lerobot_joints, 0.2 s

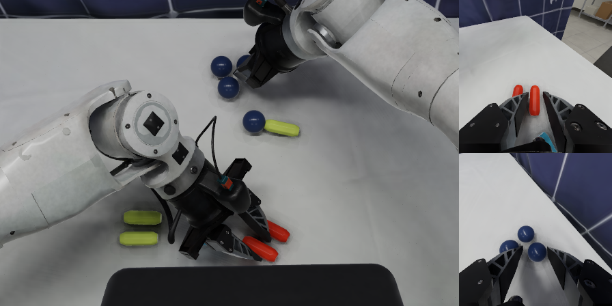R joints -24 -73 6 -45 45 29 33, 589 -10 32, 28 50 -82, 87 -50 0, 43. L joints 47 -54 -21 -88 -8 6 -68, 296 -16 25, -34 -60 -72, -87 49 0, 26. Camera 4 3 854, 46 2 -89, 1 -100 -2
{"right_j1.pos": -23.7, "right_j2.pos": -73.3, "right_j3.pos": 5.5, "right_j4.pos": -45.1, "right_j5.pos": 45.0, "right_j6.pos": 29.3, "right_j7.pos": 32.8, "right_grip.pos": 54, "left_j1.pos": 47.2, "left_j2.pos": -54.5, "left_j3.pos": -20.7, "left_j4.pos": -87.5, "left_j5.pos": -8.3, "left_j6.pos": 6.1, "left_j7.pos": -68.4, "left_grip.pos": 33}

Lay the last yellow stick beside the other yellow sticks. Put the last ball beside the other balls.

{"right_j1.pos": -22.9, "right_j2.pos": -71.7, "right_j3.pos": 6.0, "right_j4.pos": -47.7, "right_j5.pos": 45.3, "right_j6.pos": 30.7, "right_j7.pos": 32.4, "right_grip.pos": 53, "left_j1.pos": 46.4, "left_j2.pos": -53.4, "left_j3.pos": -21.4, "left_j4.pos": -89.0, "left_j5.pos": -9.0, "left_j6.pos": 7.0, "left_j7.pos": -69.3, "left_grip.pos": 31}
